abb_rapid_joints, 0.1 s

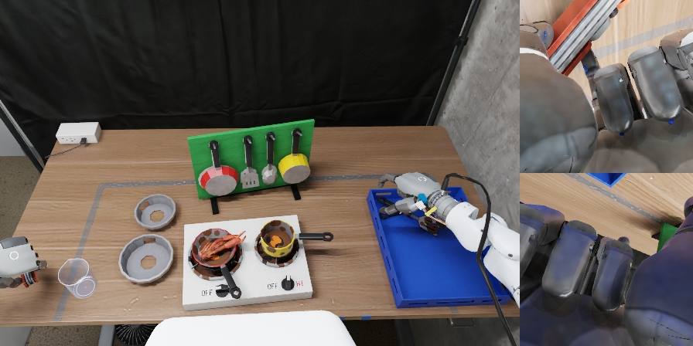R joints -63 -66 0 -89 -22 22 7, 569 -378 140, 29 25 -93, -96 12 -27, 62, tips -71 -126 234, -67 -202 235, -30 -144 134, -9 -147 130, 10 -154 122. L joints 83 76 -25 -75 105 -51 47, 401 577 89, 33 37 -87, 74 -67 -1, 29, tips -61 149 224, -61 189 225, -30 153 127, -9 155 123, 10 161 115. Camera -88 3 1013, 66 -3 -75, -4 -100 0
T_ROB_R: MoveAbsJ [-63.3,-66.1,0.1,-88.6,-21.6,21.9,6.6], vmax, fine, tool0;
T_ROB_R: g_MoveTo 62.3;
T_ROB_R: Set_thumb [-70.6,-126.1,234.2];
T_ROB_R: Set_index [-67.2,-201.7,234.7];
T_ROB_R: Set_middle [-29.9,-144.4,133.8];
T_ROB_R: Set_ring [-9.0,-146.6,130.4];
T_ROB_R: Set_little [10.0,-153.6,122.4];
T_ROB_L: MoveAbsJ [83.3,76.3,-25.1,-74.8,105.1,-51.0,46.8], vmax, fine, tool0;
T_ROB_L: g_MoveTo 29.5;
T_ROB_L: Set_thumb [-61.4,148.9,223.8];
T_ROB_L: Set_index [-61.0,189.3,225.1];
T_ROB_L: Set_middle [-30.0,153.3,127.4];
T_ROB_L: Set_ring [-9.1,155.0,123.5];
T_ROB_L: Set_little [10.2,160.8,115.3];

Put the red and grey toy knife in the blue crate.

T_ROB_R: MoveAbsJ [-67.9,-69.5,3.9,-93.2,-26.6,28.3,1.1], vmax, fine, tool0;
T_ROB_R: g_MoveTo 64.9;
T_ROB_R: Set_index [-67.1,-201.5,234.7];
T_ROB_R: Set_middle [-29.8,-144.3,134.0];
T_ROB_L: MoveAbsJ [86.7,74.6,-34.3,-84.9,106.1,-57.5,42.4], vmax, fine, tool0;
T_ROB_L: g_MoveTo 0.0;
T_ROB_L: Set_index [-60.9,189.2,225.0];
T_ROB_L: Set_ring [-9.0,155.0,123.6];
